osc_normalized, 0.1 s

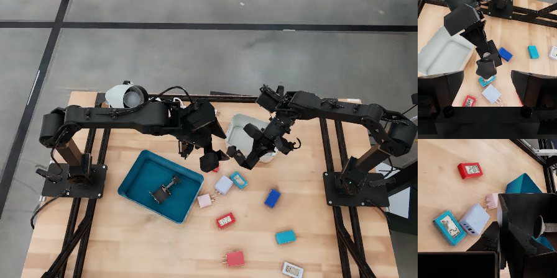R 44 -120 173, -61 54 -58, 3 74 67, 4. L 39 -24 260, -1 -71 -71, -99 -12 12, 69. Camera -302 10 1039, 42 2 -91, 3 -100 0

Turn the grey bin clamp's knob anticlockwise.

[0.007, -0.005, 0.000, -0.015, 0.010, -0.013, 1.00, -0.004, -0.024, -0.031, -0.002, -0.003, -0.005, -0.76]
